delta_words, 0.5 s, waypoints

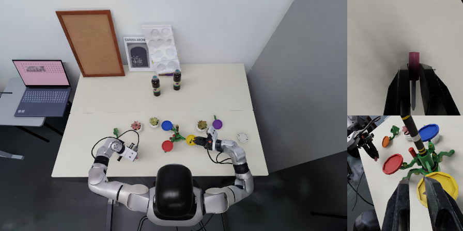R 115 869 289, -89 34 31, 45 44 78, 17. L -213 984 231, 45 88 -16, -49 10 -87, 10. Camera 1030, 0 90 44, 100 -1 0

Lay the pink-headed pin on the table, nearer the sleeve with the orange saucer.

R up 1 away 1 tipaway 0 close 1 L left 16 down 10 near 18 tipnear 5 ccw 3 close 10
